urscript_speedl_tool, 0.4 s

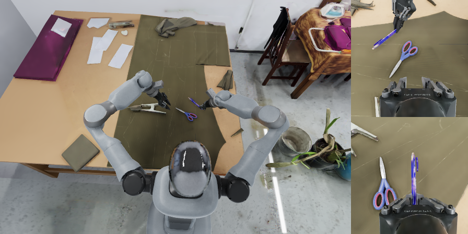R 186 1203 792, -35 86 37, 73 0 69, 10. L -33 1114 735, 50 86 -3, -5 0 -100, 36. Camera 1267, 1 86 51, 100 -1 0

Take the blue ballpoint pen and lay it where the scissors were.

speedl(in_tool([-0.036, 0.082, 0.009, -0.22, 0.00, 0.41]), a=5) # right
rq_move(255) # right
speedl(in_tool([-0.005, -0.002, -0.001, 0.00, 0.00, 0.00]), a=5) # left
rq_move(163) # left
